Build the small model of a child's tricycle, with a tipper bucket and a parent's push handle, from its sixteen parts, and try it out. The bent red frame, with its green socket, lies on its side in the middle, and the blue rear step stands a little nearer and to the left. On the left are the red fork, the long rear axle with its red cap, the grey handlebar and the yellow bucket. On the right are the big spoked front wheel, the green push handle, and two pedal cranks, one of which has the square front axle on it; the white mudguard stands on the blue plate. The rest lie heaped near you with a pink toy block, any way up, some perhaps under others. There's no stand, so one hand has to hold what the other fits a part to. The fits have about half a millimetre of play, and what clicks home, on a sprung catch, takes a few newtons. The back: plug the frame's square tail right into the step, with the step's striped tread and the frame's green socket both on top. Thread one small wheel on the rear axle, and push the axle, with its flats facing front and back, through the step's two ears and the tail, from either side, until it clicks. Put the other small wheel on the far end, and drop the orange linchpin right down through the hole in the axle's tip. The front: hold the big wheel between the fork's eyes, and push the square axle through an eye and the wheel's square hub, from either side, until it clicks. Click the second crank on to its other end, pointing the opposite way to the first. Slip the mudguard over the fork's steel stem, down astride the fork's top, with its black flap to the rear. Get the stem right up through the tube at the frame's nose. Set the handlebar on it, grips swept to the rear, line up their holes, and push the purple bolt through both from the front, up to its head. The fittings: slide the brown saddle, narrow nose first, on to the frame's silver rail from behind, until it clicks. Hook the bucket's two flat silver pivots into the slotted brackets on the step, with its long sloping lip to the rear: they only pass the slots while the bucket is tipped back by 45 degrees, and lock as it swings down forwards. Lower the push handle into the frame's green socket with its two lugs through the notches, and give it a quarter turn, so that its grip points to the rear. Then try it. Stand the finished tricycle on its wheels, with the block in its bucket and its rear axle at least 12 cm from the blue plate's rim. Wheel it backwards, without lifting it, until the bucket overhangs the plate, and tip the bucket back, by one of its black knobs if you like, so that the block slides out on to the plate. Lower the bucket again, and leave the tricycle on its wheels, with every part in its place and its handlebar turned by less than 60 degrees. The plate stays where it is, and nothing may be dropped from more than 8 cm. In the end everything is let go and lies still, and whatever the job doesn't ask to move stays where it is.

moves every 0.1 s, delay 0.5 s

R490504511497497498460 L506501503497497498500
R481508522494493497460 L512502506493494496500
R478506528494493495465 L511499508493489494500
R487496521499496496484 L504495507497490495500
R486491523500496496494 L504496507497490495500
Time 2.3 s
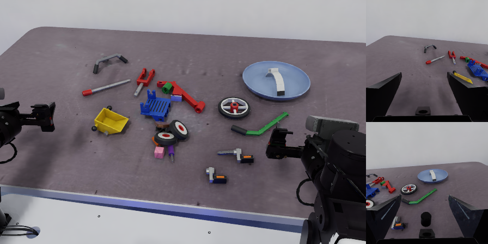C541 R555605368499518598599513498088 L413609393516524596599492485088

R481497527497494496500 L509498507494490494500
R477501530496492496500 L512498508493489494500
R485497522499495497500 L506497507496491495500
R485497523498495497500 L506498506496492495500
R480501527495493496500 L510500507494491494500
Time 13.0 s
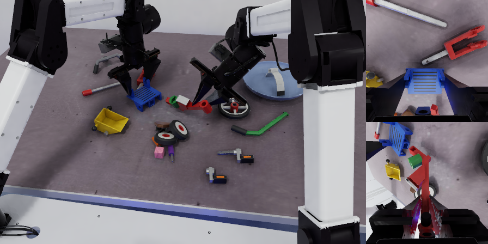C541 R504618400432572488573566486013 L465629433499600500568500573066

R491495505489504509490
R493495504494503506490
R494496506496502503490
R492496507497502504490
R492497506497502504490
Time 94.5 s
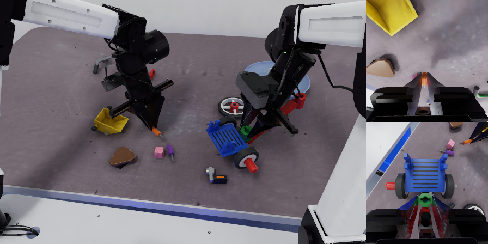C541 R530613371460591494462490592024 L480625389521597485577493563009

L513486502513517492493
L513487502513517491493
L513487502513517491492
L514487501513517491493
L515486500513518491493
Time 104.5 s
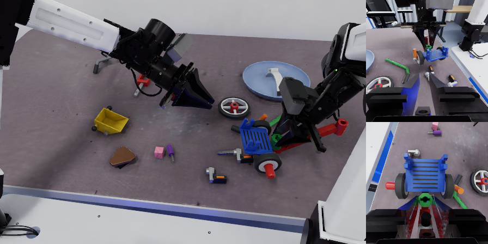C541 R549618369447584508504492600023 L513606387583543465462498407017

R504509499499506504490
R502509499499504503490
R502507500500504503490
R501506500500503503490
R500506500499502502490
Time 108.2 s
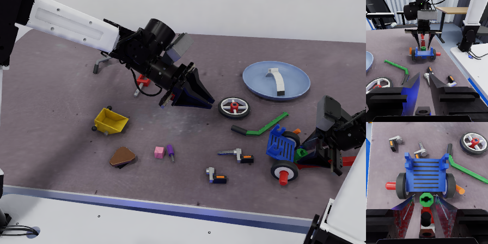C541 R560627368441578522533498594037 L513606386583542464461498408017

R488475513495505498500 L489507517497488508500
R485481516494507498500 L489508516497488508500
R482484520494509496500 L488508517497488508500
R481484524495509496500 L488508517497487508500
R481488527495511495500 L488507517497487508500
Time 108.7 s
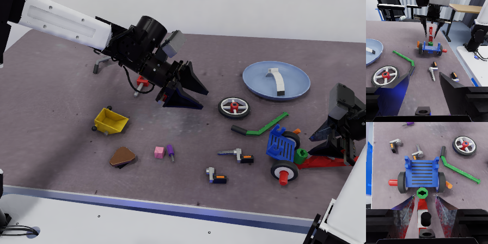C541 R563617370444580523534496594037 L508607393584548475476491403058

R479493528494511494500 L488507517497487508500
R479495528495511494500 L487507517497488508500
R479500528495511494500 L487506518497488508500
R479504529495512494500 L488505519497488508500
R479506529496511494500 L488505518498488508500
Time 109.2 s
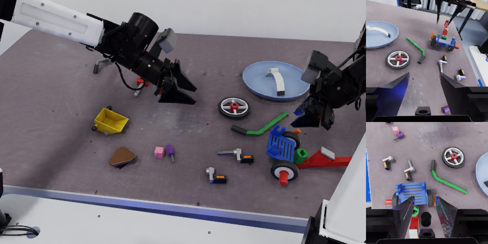C541 R555609380452585523543500590037 L503610400582556488496485401058

R479509528497511494500 L487506518497487508500
R479513528497511494500 L487507518497487508500
R479515527497510494500 L487507519497487507500
R480518525497509495500 L487508519497487508500
R480521524498509495500 L485509520496486509500
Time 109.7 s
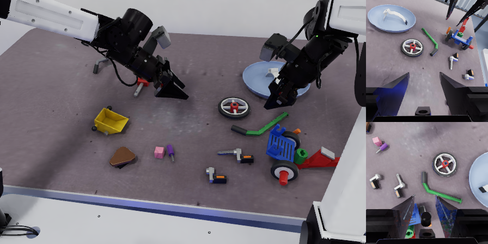C541 R542609394465591521555502583037 L497613408575566500518480404058

R485519520498508496500 L487508517497488508500
R486521519499508496500 L485508519497487509500
R484524520499508496500 L484509521496485510500
R489518515500505497500 L487507516497488508500
R496507508501503498500 L486508517497488508500
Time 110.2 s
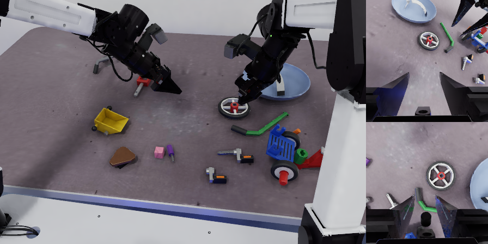C541 R532617404475595518564502577038 L492614416567573510537478410058

R501500505 L484509521496485510500
R501500505 L480511525496482512500
R500500504 L479511524495482512500
R500500504 L479510523495482512500
R500501502 L478510524495482512500
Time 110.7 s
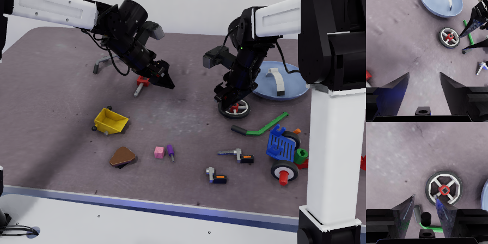C541 R526625409481597517569501572038 L486617423556581517555479419058

L478511523495482512500
L477511523495481512500
L484508513496488508500
L485507511497489508500
L487507513497489508500
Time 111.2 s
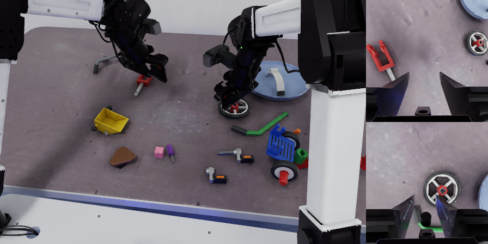C541 R527625410482597519570499571038 L477620436534591524579486440058

L485508514497489509500
L488507508498493507500
L489505506498494506500
L491505507499494505500
L490506508498494505500
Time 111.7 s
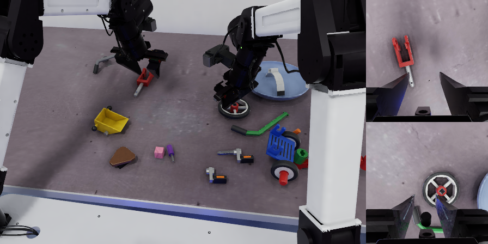C541 R527625410482597519570499571038 L472622442521595524589491456058

L490506507498494505500
L491505506499494506500
L491505506499494506500
L492505506499495505500
L493505503499497504500
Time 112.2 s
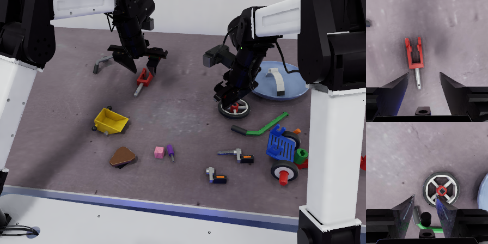C541 R527625410482597519570499571038 L468624447512597523594496466058

L494504501499498503500
L496503501500499503500
L497503501
L497504501
L497504501
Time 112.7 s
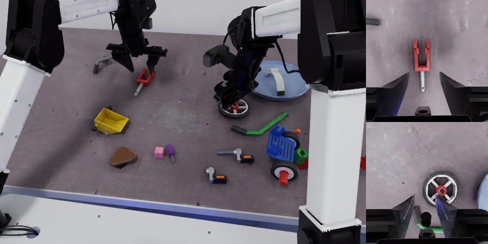C541 R527625410482597519570499571038 L466625449507597522596499472058

L498503501
hold
hold
hold
R499507502500500500493 L501508502
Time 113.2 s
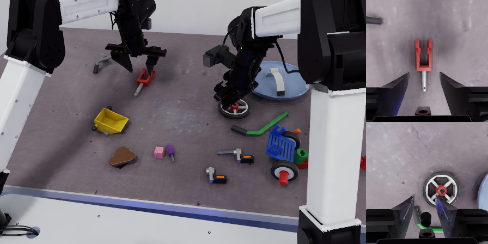C541 R527625410482597519570499571038 L466625449505597522596501473058

R497514503500500500493 L501514504
R497516504500500501495 L502516505
R498510504 L501512504
R497507503 L500509504
R497507502 L500508503
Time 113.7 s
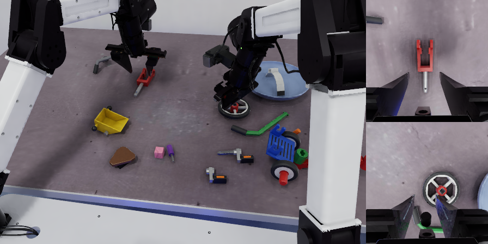C541 R527627410482597519570499571034 L466627449505598522596501473059

R497508502 L500509503
R497507502 L499509503
R497507501 L499508503
R497506501 L499508503
R497504501 L499505503
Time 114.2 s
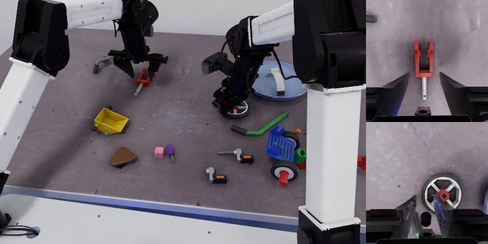C541 R526632412482597519571499571031 L466631450505598522596501473059

R498501501 L499503502
hold
hold
hold
hold
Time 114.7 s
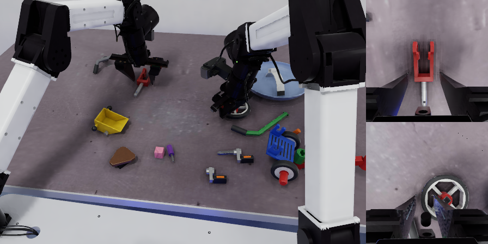C541 R525635412482597519571499571031 L466635451505598521596501473059

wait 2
R499500500500500500470 L500500500500500499462
R499500500500500500470 L500500500500500499462
R500500500500501500484 L500500499500500499476
R500500500500500500490 L501499499500500499488
R500500500500500500490 L501499499500500499488
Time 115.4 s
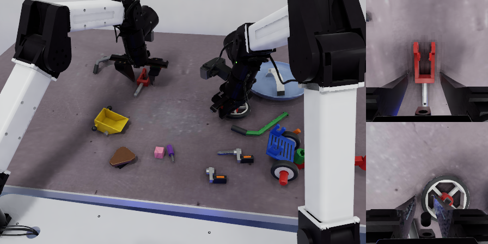C541 R525635412482597519570499571024 L466635451505597522596501473052

R500500500500500500490 L501499499500500500488
hold
hold
hold
hold
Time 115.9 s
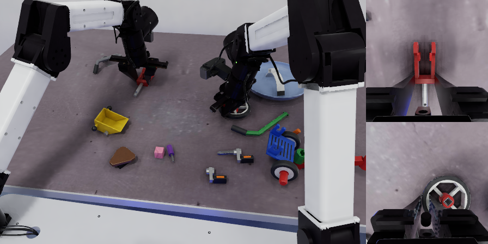C541 R525635412482597519571500571011 L466636452505597522596501473034

R500483500 L502484499502500499490
R499467501500500501490 L503469498504500499490
R498458503499502506490 L507472499509500498490
R496459504498504510490 L509484499513500498490
R495463503496504512490 L510494501515499498490
R495463504496505513490 L512493503517499497490
R493463505496505514490 L512490505519499496490
R494469504496505513490 L510489506517499496490
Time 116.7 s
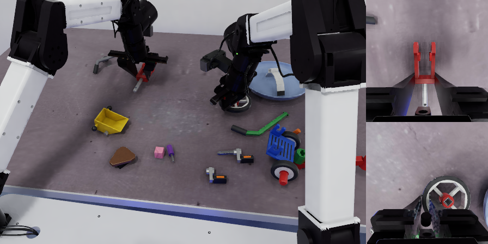C541 R524625414479596520571501571011 L467627450507596526596500473034

R493469504496505514490 L511489506518499495490
R492467506496505516490 L513488504520499495490
R494475504496504513490 L511489504517498496490
R493475504496505514490 L512487504518498496490
R490471506495506516490 L514486502521499495490
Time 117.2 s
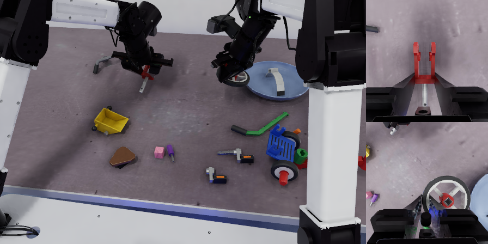C541 R521608418462590519574518565011 L472626448511588546596503472034

R488466508496506519490 L515485502523499494490
R488466508496506520490 L517483502524499494490
R489470508495507520490 L516481502525499494490
R489471508495507520490 L515481501525498494490
R488473510496507520490 L515480501525498494490
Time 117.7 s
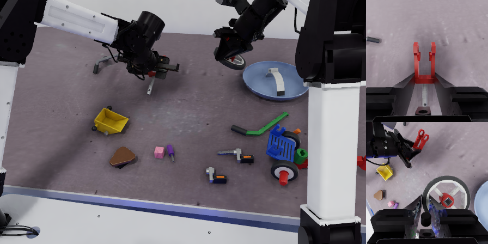C541 R517592422441579519572540556011 L478624446516571569596504473034

R488474511497507521490 L515482500525498494490
R488477511497507521490 L513485498524499494490
R488477511497507520490 L513484497524499494490
R488478512498507520490 L513483497524499494490
R487479512498507520490 L513484496523498494490
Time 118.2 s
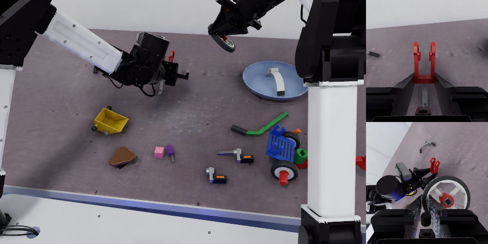C541 R512580426424561522563563546011 L486619444521544587596505474034

R487481512499506520490 L512484495523498494490
R487482512499506520490 L512483494523499494490
R486485511499507520490 L506486496516499496490
R487487511499507520490 L500491499508499498490
R487491511500507521490 L497495501503498499490
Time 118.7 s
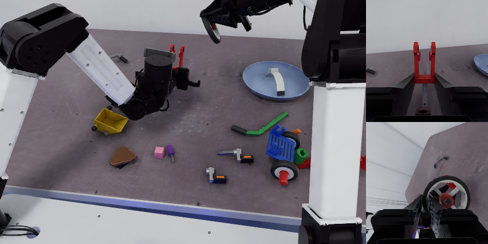C541 R507573431412536530545583532011 L493615442524510597597506475034

R488494511499508521490 L497499501
R489501511499508518490 L497501501
R491504509499507515490 L498501500
R494504507500506512490 L498500500
R497501505501505508490
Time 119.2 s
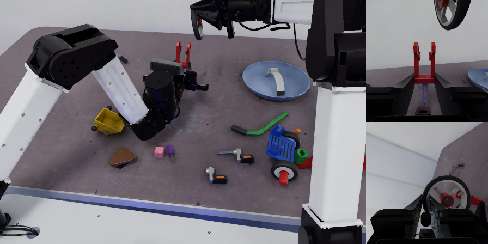C541 R501571435408510537520595524011 L497611441524489596597505476034

R500501504502504504490
R501503503502503502490
R501506503
R501506502
R501505502
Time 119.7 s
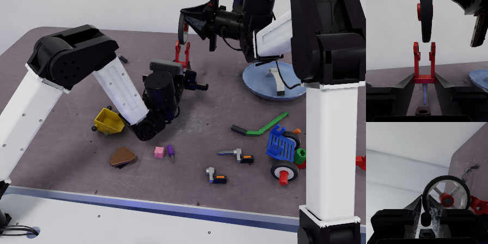C541 R495575438411492545501598520011 L497611441523488597597506478034

R501505502
R501504502
R502501502
R502499502
R502498502
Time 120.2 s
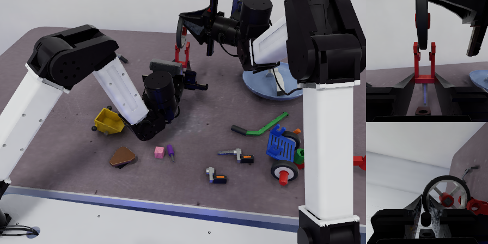C541 R495578438411490545500598520011 L497611441523488597597506478034

R501498502
R501498502
R501499502
hold
hold
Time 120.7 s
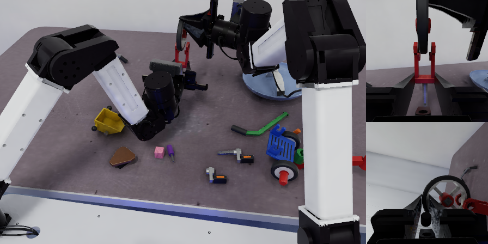C541 R495579438412490546500598520011 L496611441523488597597506478034

hold
hold
R500505500
R500509500
R500507500
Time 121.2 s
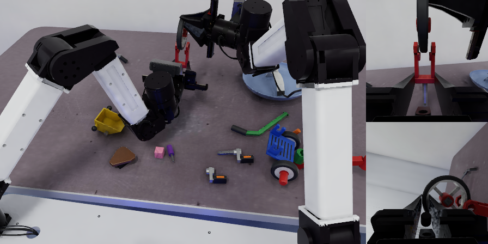C541 R496579439412490547500598521011 L496611441523488597597506478034

R500505500
R500505500501499500490
R500505500
R499504499
R498501499
R498502499
R499501499
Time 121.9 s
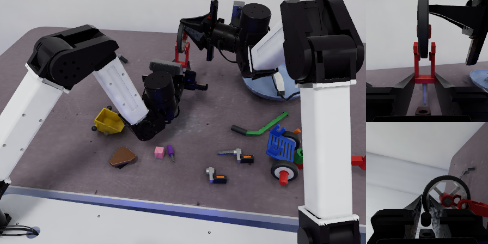C541 R496582439412489547500598522011 L496611441523488597597506478034

R500500499
R501500498
R501500498
R501501498
R500500498
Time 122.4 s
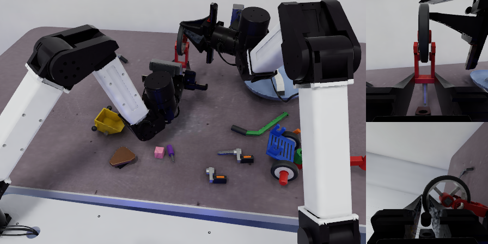C541 R495583439412490547500598521011 L496611441522488597597506478034

R499500499
R499502499
R499503499
R499503500
R499502500
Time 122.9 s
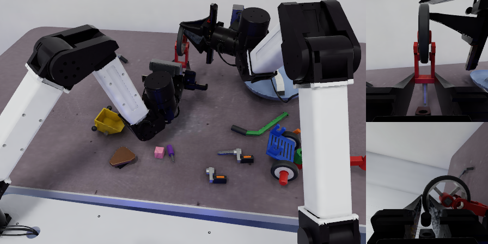C541 R495583439412489546500598522011 L496611441522488597597506478034

hold
hold
hold
R500503499
R500506499
R499505499
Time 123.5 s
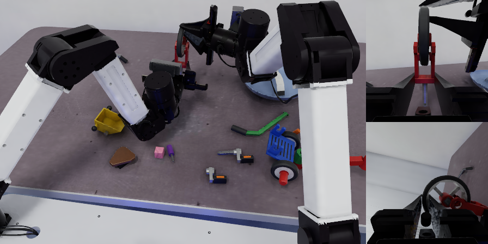C541 R495584439412490546500598522011 L496611441522488597597506478034

R499506499
R499507500
R500506500
R500506500
R499505499
R499505499
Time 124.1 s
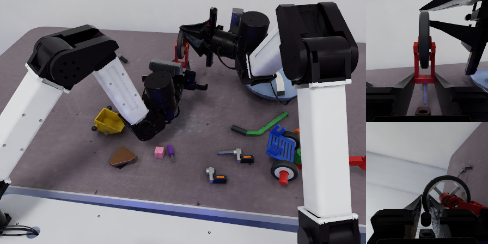C541 R495586439412489546500598522011 L496611441522488597597506478034

R500503499
hold
hold
R500501500500500500514
R500501500500500500512
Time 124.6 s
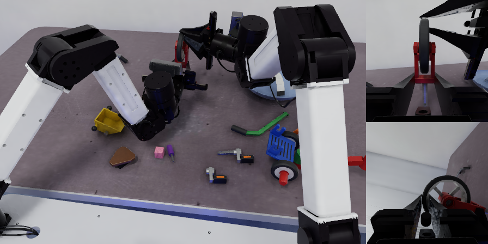C541 R495588439412489546500598522011 L496611441522488597597506478034

R500501500500500500509
hold
hold
hold
hold
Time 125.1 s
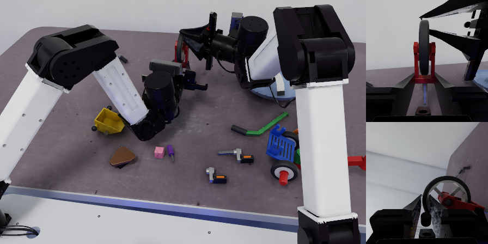C541 R495588439412489546500597522021 L496611441522488597597506478034

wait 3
R513502493500500499511 L491500495499508501490
R526505486500499499511 L482500489499516501490
R521500489501499499506 L486494493500513499490
R515500487504495494500 L489490491501514497490
R510505480506491488500 L488492485500518499490
R510510477507488484500 L488492482500522499490
R511511480508488483500 L488490484501521498490
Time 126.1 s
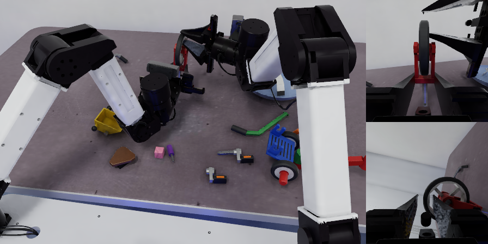C541 R500591436412491546501598521032 L491613439533492594594509468034

R508512479507487483500 L493491481500522498490
R507512478507487483500 L494492479500522499490
R508512478507487483500 L495492479500522499490
R509513477507487483500 L496492479500522499490
R510513475507487484500 L498492478500522500490
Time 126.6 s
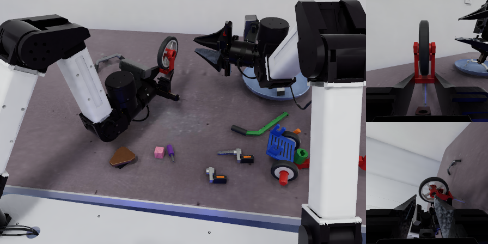C541 R506594428406506533516594530032 L485612432559494581581508442034

R510515475507487484500 L499493477500522500490
R510515476507488483500 L501494476499522500490
R510513476507488482500 L502496476498522501490
R510512477507487482500 L504496476498522501490
R510512477507487483500 L505496476498522501490
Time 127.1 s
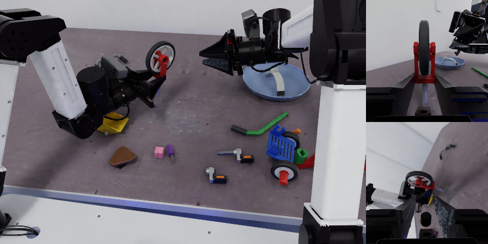C541 R509599418405528515532583545032 L483610423583495556556507417034

R510512477506487483500 L507495476498522501490
R510511478506488483500 L508495476499522501490
R509508479507488483500 L511496476498522501490
R510508479507488483500 L512496475498521501490
R510510478506488483500 L516497474498521501490
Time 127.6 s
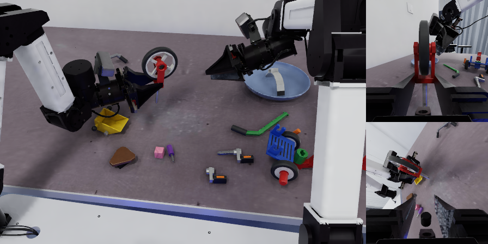C541 R514604409414550503542569559032 L484609413596497527527505404034

R510510477505488483500 L519498473497522502490
R510510478505488484500 L513499483498513502490
R511509478505488484500 L505501493498505501490
R511509479506488483500
R511509480506488483500
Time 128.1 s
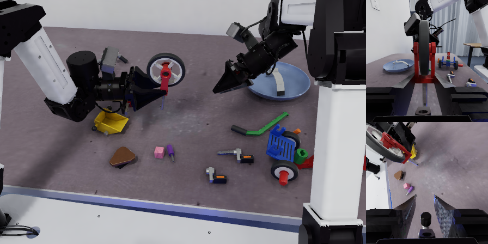C541 R518611399433574493545547576032 L490606401599498488489504401034

R511509481506488483500
R511509481506489484500
R511509481507489484500
R511508481507489484500
R510508482507488483500
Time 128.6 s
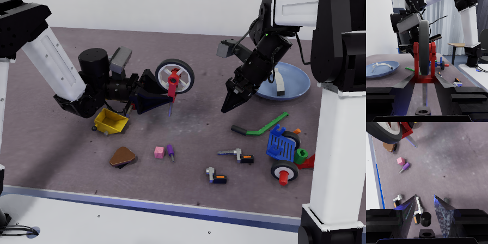C541 R522615390455589489539530587032 L492607397598499480480502402034

R511508482506488483500
R510507484506490485500
R509506486505492487500
R508504489505494490500
R505501493503496494500
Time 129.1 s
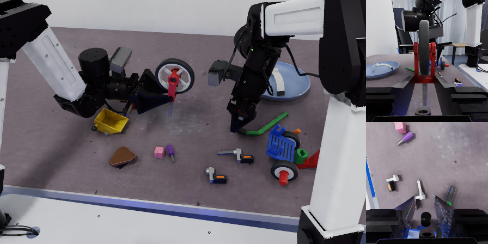C541 R527621380485599493524510597032 L492606397598499480480502402034

R504500495502497495500
R503501494502497495500
R504501492502497494500
R503501493502497495500
R504501493502497495500
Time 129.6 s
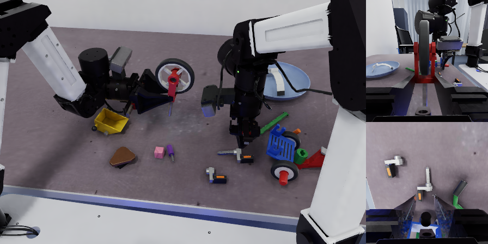C541 R530624375502600499513500599032 L492606397598499480480501402034

R504501493502497495500
R503499496501499497500
R501498498
R500498498
R500498498
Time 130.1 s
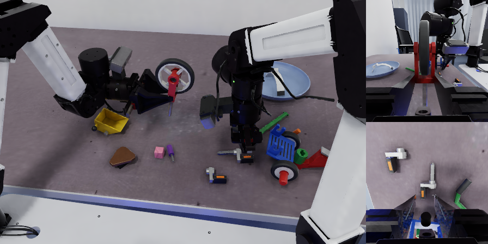C541 R532626372511599503506496600032 L492606397598499480480501402034

R501498499
R501498499
R500498498
hold
hold
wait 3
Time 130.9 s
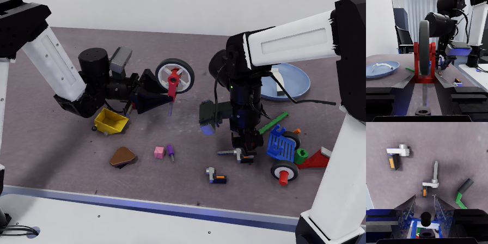C541 R532625371513599504505495600032 L492606397598499480480501402034

R501508501
R502514501
R502517501501501499500
R501512502
R501510503
R501509502
R501509501
